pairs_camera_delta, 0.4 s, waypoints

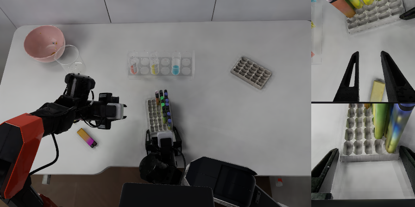R 19 92 891, -10 -70 70, 99 -11 2, 78. L -103 26 852, 75 5 66, -3 100 -4, 26. Camera 868, -4 -40 -92

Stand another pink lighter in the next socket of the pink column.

R: position x=+0 y=+0 z=+0 grip=-12 | L: position x=-51 y=+36 z=-9 rotation rx=+6.4 ry=-17.5 rz=+17.0 grip=-1
